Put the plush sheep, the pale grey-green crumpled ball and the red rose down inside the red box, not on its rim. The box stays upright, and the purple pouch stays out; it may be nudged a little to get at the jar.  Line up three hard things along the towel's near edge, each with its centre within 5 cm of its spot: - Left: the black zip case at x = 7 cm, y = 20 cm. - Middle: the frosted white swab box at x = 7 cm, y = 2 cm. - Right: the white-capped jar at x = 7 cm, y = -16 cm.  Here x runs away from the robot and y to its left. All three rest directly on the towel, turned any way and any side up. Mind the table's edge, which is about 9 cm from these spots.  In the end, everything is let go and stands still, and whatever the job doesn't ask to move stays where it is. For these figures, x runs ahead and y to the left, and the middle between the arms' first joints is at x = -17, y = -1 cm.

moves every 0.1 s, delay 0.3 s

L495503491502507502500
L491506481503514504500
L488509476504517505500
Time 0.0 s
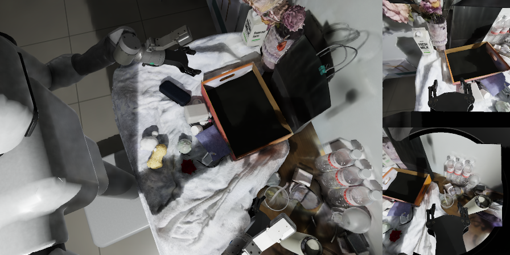C573 R559687249564556552564498423072e445681200 L505692372580557519523500403073e380682352

L487509475505517505500
L486510475505518505500e486470539
L486509475505518505500e490467540
L486510477506518506500
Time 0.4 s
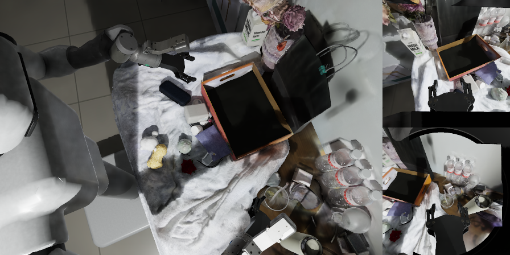C573 R559687249564556552564498423072e445681200 L502694365579560507504505400073e375676361

L488508475505518505500
L488507476505518505500
L487508476505518505500
L488507477506518504500
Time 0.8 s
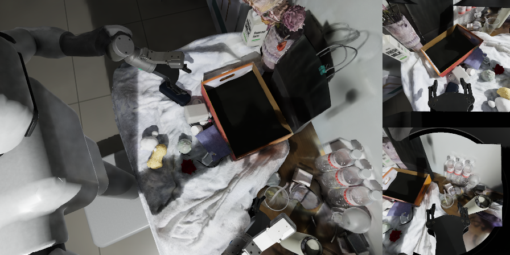C573 R559687249564556552564498423072e445681200 L497698354574566491477511403073e371665375

L488507476505518504500
L488507475505518505500
L489507476505517505500e517485515
L489507477505517504500e518487513
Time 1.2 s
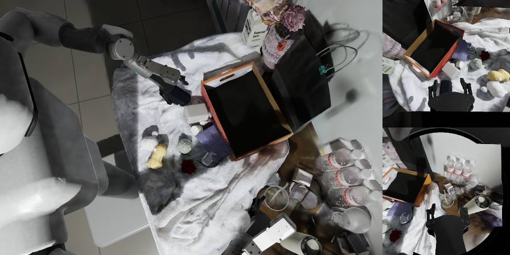C573 R559687249564556552564498423072e445681200 L491702344565573477452515414073e374656383

L489507478505518504500
L488508477505518505500
L489507477505517505500
L489507475504517504495
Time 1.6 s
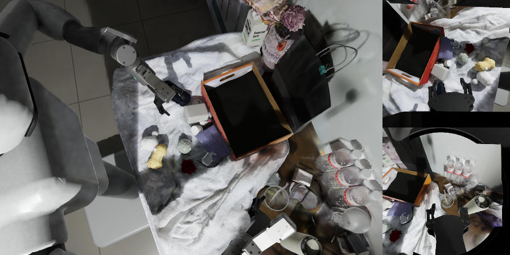C573 R559687249564556552564498423072e445681200 L486705333552579467431517430073e380651389

L489507476504518504495
L489507476505518505500
L490507476505518504500
L489507475504518504500
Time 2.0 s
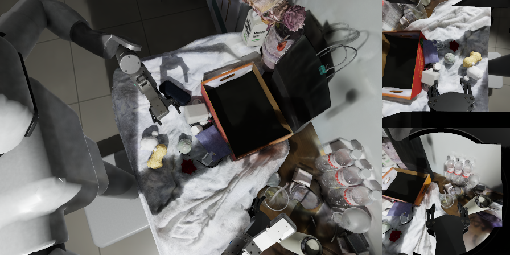C573 R559687249564556552564498423072e445681200 L480709324537584461414515451070e389650390

L489507476504518505500
L489507476505518505500
L490507477505517504500
L494504485502510502500
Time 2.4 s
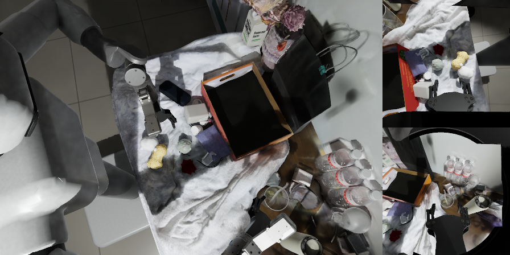C573 R559687249564556552564498423072e445681200 L475712314520589459403511476068e400651390

L496503488502508502500
L494504488503510503500e524492498
L496503489502508502500e522489499
L498503494502506501500
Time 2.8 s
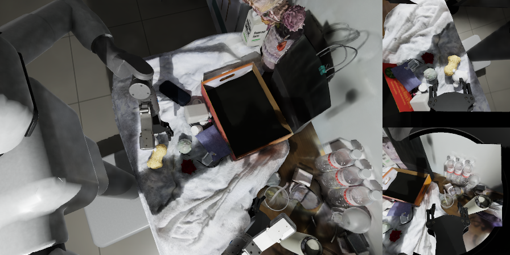C573 R559687249564556552564498423072e445681200 L471714306507592461400506496068e411652388

L497503493502507501500
L496502492502506501500
L498501495501504501500e513491500
L498502496501503501500e513488500
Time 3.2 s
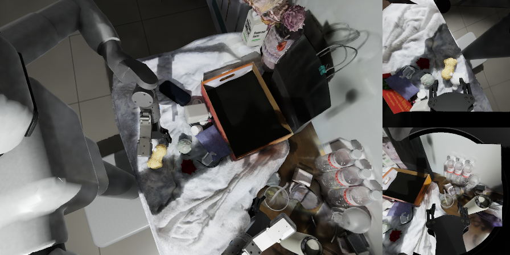C573 R559687249564556552564498423072e445681200 L469716302500593463400503507068e418649387

L500502497502504500500
L498502494502505501500
L498502495501504501500
L499501497
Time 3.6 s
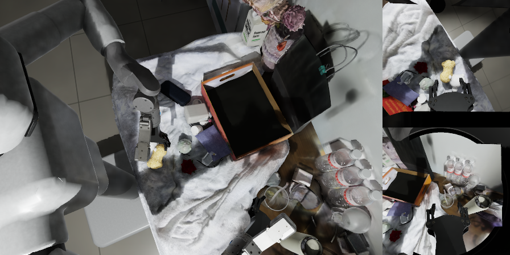C573 R559687249564556552564498423072e445681200 L468717299497594465401501513068e423647386

Le505493501
Le505493501
L501500501
L500500500
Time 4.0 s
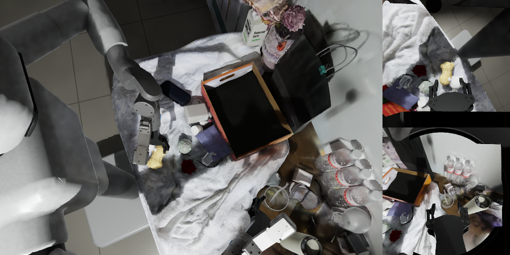C573 R559687249564556552564498423072e445681200 L467717297494594466401500517068e426646385

hold
L501509496500501500500
L501519492
L498526491
L496527490500501501500
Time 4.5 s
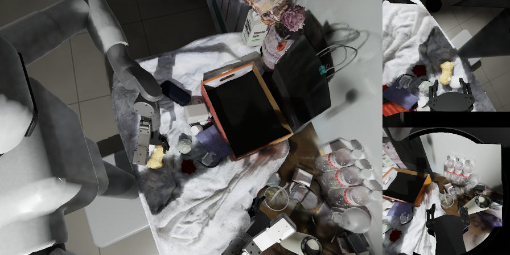C573 R559687249564556552564498423072e445681200 L467717298494594466402500517068e427645385

L496525491e506508491
L496523492
L497518495
L497515496
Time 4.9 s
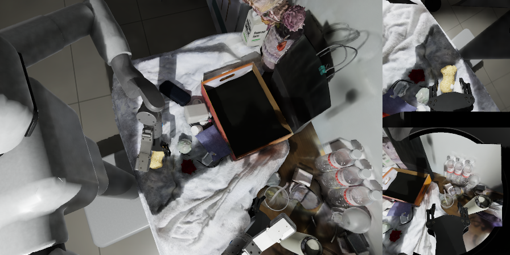C573 R559687249564556552564498423072e445681200 L467726294494594466402501519068e428649382

L498509497500500500460
L498505498500500500460
L499502500500500500460
L499502500500500501460
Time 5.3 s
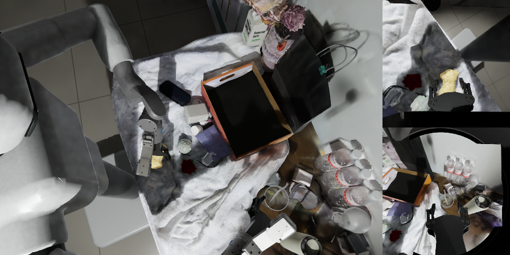C573 R559687249564556552564498423072e445681200 L467733292494594466402500519062e430652380

L499502500500500501460
L499501500501500500460
L500491501
L502481502
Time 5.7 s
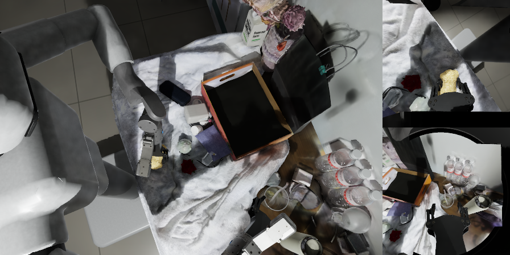C573 R559687249564556552564498423072e445681200 L467734291494594466402500519051e430652379

L510471506
L515466509
L515471509
L513479507
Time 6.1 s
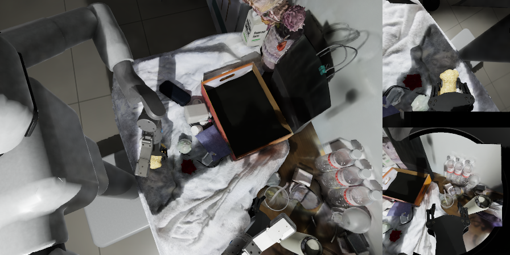C573 R559687249564556552564498423072e445681200 L466729292493594467402499520051e431650380

L507489504
L504495501
hold
hold
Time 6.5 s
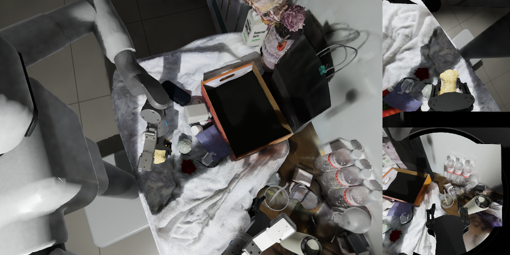C573 R559687249564556552564498423072e445681200 L471720295493594467402500519051e432645382

hold
hold
hold
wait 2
R492504506498496501500 L510492507499496500490
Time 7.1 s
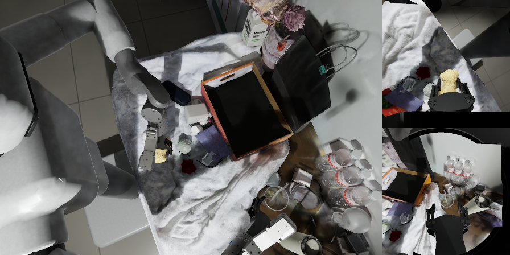C573 R559687249564556552564498423072e444681200 L471719295494594467402500519051e432645382

R483509513497492501500 L521484514498492500490
R487507510498494501500 L519488513499493499490
R489506507498495501500 L518488513499493499490
R488506509497494501500 L521484515498491499490
R485508511497493501500 L528480520498489498490e497484509
R490505508498495500500 L520487514499493499490e500485506
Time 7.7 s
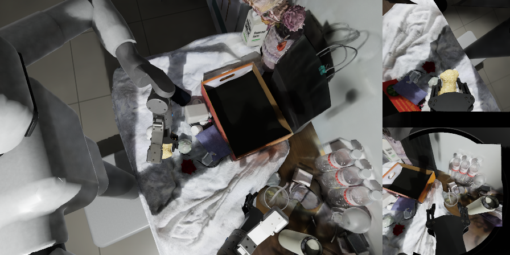C573 R555689252560558556570497428072e443680197 L477714298496593464401500511051e431643384

R488506508498494501500 L521487516500493499490
R484508511497492501500 L522484516498491500490
R485508511497493501500 L524483518498491499490
R482509513496492501500 L523485517499491499490
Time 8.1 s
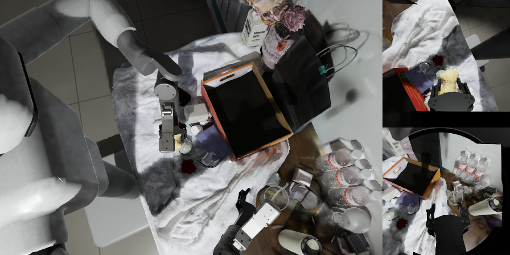C573 R550691256554560558575496434072e443679195 L485708304502592462400502500051e430638387

R479511516496490501500 L524486517499490499490
R476512518496488502500 L526487518498490499490
R476513517495489502500 L526489519498490499490e500491503
R477512517495489501500 L527491519498490499490e501491502
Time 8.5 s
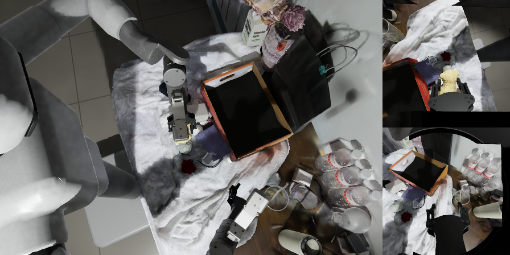C573 R543695261547564561582494444072e443678191 L494701310507591460401502487050e429636388

R476512518496488501500 L527493521499491498490
R477512517496488502500 L527497520499491499490
R477512517495489502500 L528499519498491499490
R478511517495489501500 L528502519498491499490
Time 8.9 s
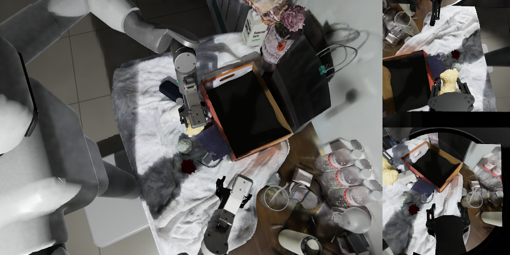C573 R534700268535568564590493458072e444676188 L504697317514590458404502474050e430634388

R477511517496489501500 L527504519498492499490
R478511517496489501500 L525508518498492500490
R477511518496489502500 L525510518498491500490
R478511517496488501500 L525512517498490500490
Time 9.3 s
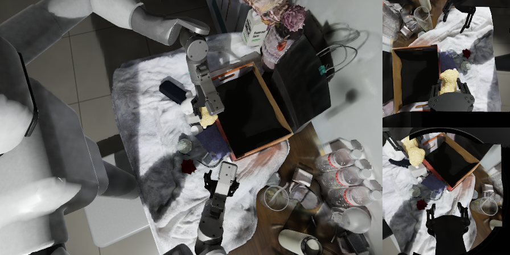C573 R524705275523573564596493473072e448674186 L516696325520589458407503462050e431634387

R478511517495488501500e519493496 L524513517498490499490
R478512517495489501500e521493497 L523515516498491499490
R479511516496489501500 L523516516498491500490
R478511516496489502500 L523516516498491500490
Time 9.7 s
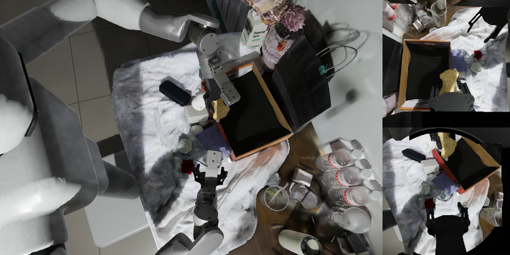C573 R515709282511577563599494490072e452673185 L526699332526587459413503451050e434636385

R478511517495489502500 L523516517498491500490
R481510515496490501500 L522517517498491500490
R484508514497491501500e519495505 L522517517498491500490
R486507512498493501500e519494503 L522518517498490500490
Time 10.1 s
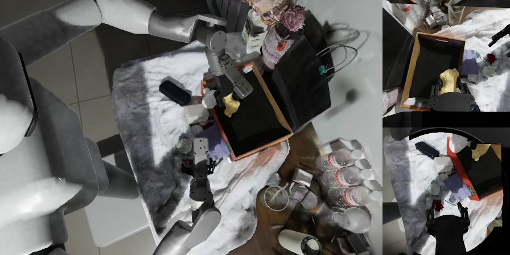C573 R505714289499581558600497506072e460671186 L536705338532586460420502440050e437639381

R490506508497495500500 L521517516498490499490
R494504504498497500500 L512512509498494500490
R494503505499496500500 L508513507499497500490
R492504506499496501500 L508515506499497500490
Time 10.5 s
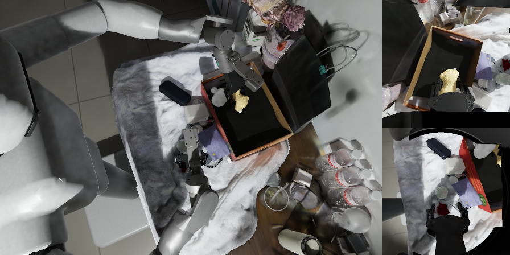C573 R498717294492583555599499517072e467670188 L545711345538585463429501430050e441642376

R494503506499497501500e511495502 L505513506
R498502503e510494499 L502512503
R502501499 L500512501
L499513501
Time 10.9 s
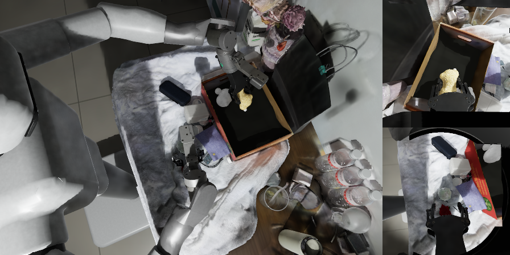C573 R495719297488584553598500522072e469670190 L549715348540584463433500426050e444643373

L498510502
L498509502
L499509501
Re505495497 L499510501
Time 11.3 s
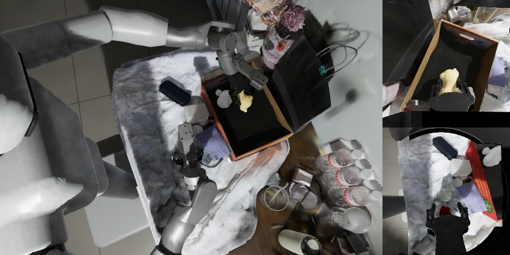C573 R495719297488584552597500523072e471668190 L550718348541583463433500426050e445644371

Re505495496 L499510501
R502501498 L498509502
R500500500 L498507502501500500523
L498505502501500500523
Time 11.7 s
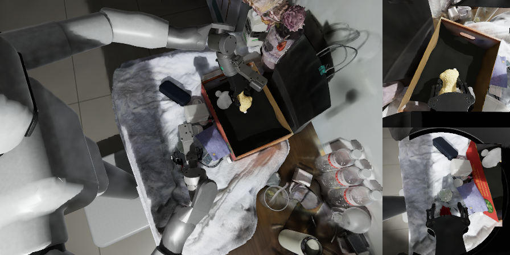C573 R495719297488584552597500523072e472668189 L550720348541583463433499426050e445645370

L498504501501500500519
L499504502501500500505
L498504502
L498504502
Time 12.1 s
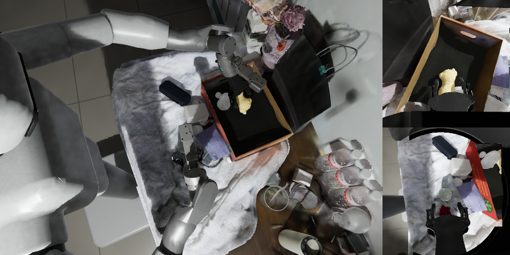C573 R495719297488585552597500523072e472667189 L550722347541583463433500426069e446646370

L499503501
L500501501
L500501501
hold
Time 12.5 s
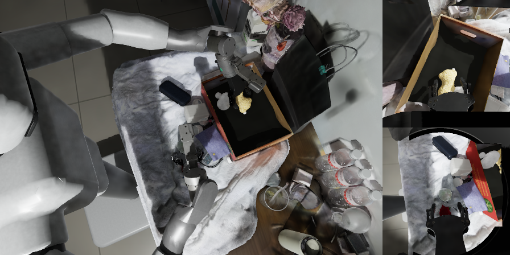C573 R495719297488585552597500523072e473667189 L550722348541584463433500426072e445646370

hold
R499509505500497500500
R498518510500493499500
R497523513500494500500
R496524514500496500500
R496522513
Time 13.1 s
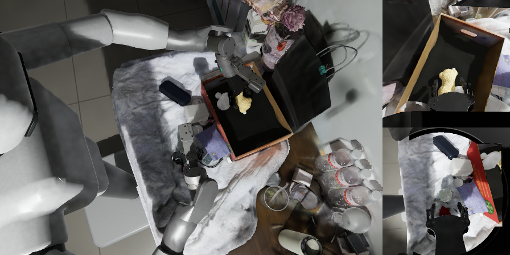C573 R495721298487585552597499526072e473667190 L550723348541584464433500426072e445646370

R495520512
R497516510
R497513508
R498508505500499501460
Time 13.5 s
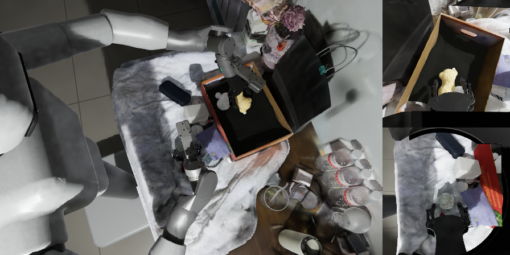C573 R494730303485585551595499530072e473670195 L550723348541584464433500426072e445646370

R498504503500499501460
R499501501500500500460
R500500501500500500460
R500500501500500500460
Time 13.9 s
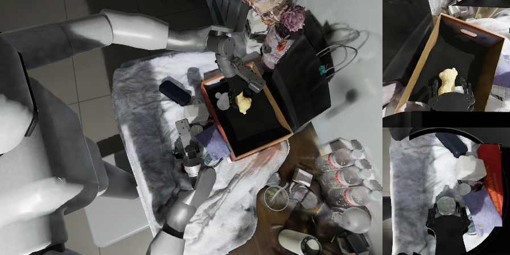C573 R493734305484585551595500531053e473672198 L550723348541584464433500426072e445646370

R500501501500500500460
R501491501500500500460
R503481501
R511470502
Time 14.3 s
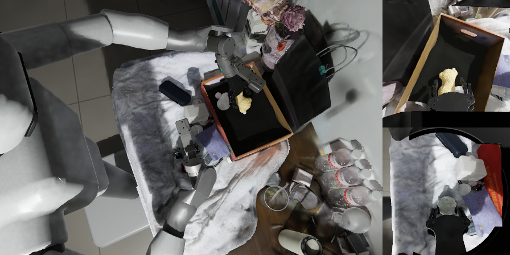C573 R493734306484585551595500531041e473672199 L550723348541584464433500426072e445646370

R517466502
R517471502
R514479502
R508489501e510492498
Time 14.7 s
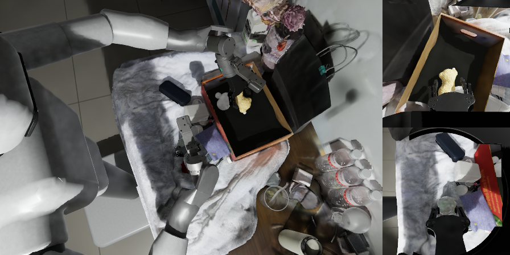C573 R495727306483585550595501531041e476670199 L550723348541584464433500426072e445646370

R504495501e507494497
hold
hold
hold
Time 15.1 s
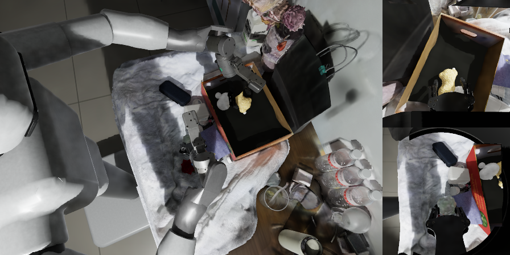C573 R499720307483585551595500531041e480667199 L550723348541584464433500426072e445646370

hold
R512492501500501500490 L497487502
R523485502500502500490 L494474505
R530482503500504499490 L490465506499498501500
R530482504501504499490 L486464504498497501500
R528484505e518485505 L482475501498491503500
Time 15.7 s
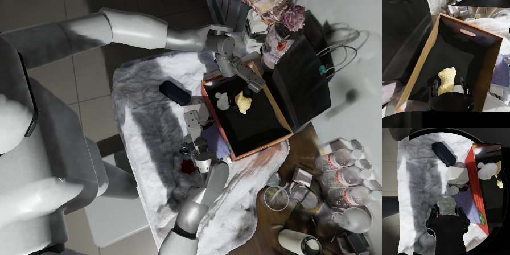C573 R501718307483585550595500531041e482666200 L548721349540584464433500426072e444645372

R529486504500503500490e519483505 L480486499497485505500
R532490501499503499490 L475495494496485507500
R530491503500503500490 L473499494496485507500
R529494505 L473499493496484507500
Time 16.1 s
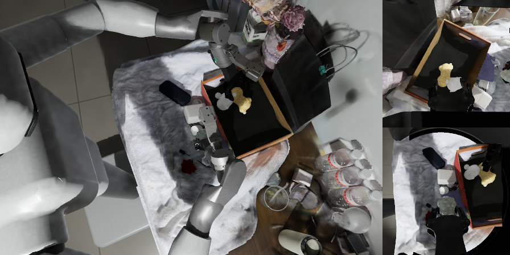C573 R512711308486584552596500526041e488662202 L542710351540585467442496419072e437644379

R530496505501502500490 L472499492496484507500
R531500504500503500490e513487510 L473500492496484507500
R530502504500503500490e513486510 L470502498498483508500
R531505503 L467503498498482509500e482502509
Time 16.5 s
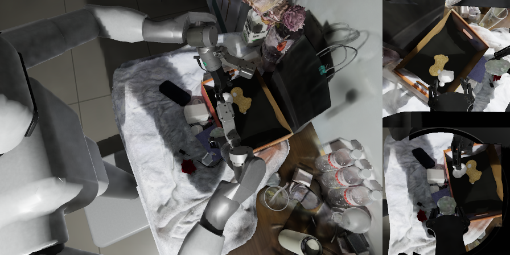C573 R525709309488585552597500523041e493657206 L532709348539588472463486408072e429651380

R529508504500502500490 L465506496497481510500e481506506
R527510504500503500490 L466508495496481509500
R527512504500503500490 L468508495496482509500
R526514504500503500490 L475508495497486507500e489493509
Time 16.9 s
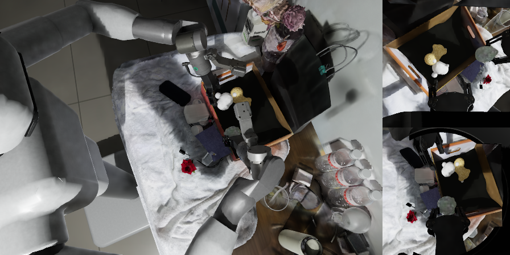C573 R537710310490584553598500519041e497654210 L522710346536590476486480403072e424651384

R524514503500503500490e507493517 L482506497498489505500e493490509
R515509502e506493511 L490502500500494503500
R511510501 L492502499500494502500
R508512503 L490502498499493503500
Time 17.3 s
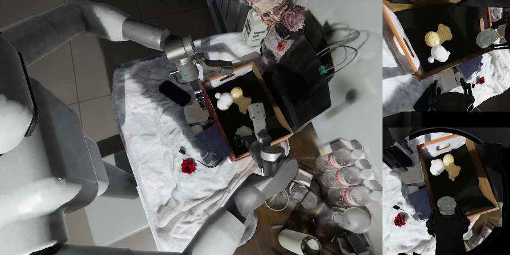C573 R548715312492584553599500515041e499652217 L510714344531593479513474404072e418652386

R505509501 L491503498499496503500
R502508501 L492503498499496502500
R501509501 L492503498498494502500
R499510501 L491504498498495502500e496495504
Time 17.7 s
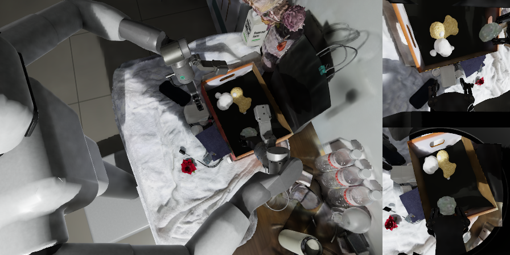C573 R552719312493584553599500514041e501651221 L507715344529594482523475406072e416651387

R498508500 L495502499e499494504
R498507500
R499508501 L501497499
R499509500 L501497499
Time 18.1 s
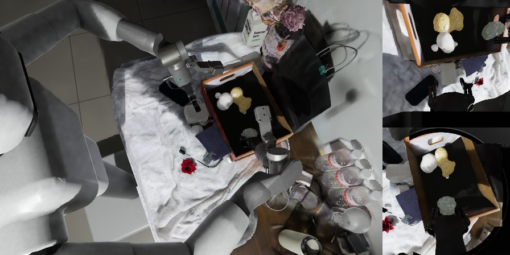C573 R553722312493584553599499514041e500651223 L503717343527594482530474408072e415650388

R498509500 L501498500
R498507500499500500532
R498505501499500500532
R498503501500500500528
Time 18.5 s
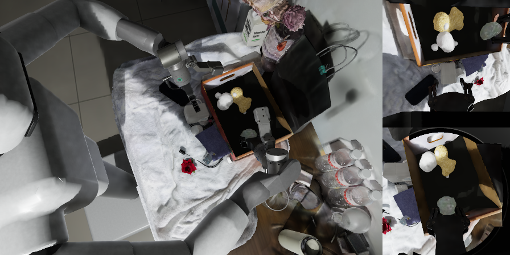C573 R553724312493584553599499514041e500652224 L503717343527594482530473408072e415650388

R498502500500500500509e502497498
R498502500e502497498
R501501498
hold
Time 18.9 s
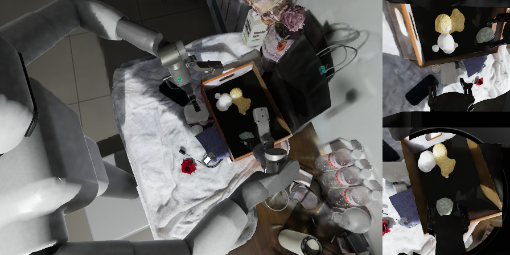C573 R553725313493584553599499514071e500652224 L503717343527594482530473408072e415650388

hold
hold
hold
hold
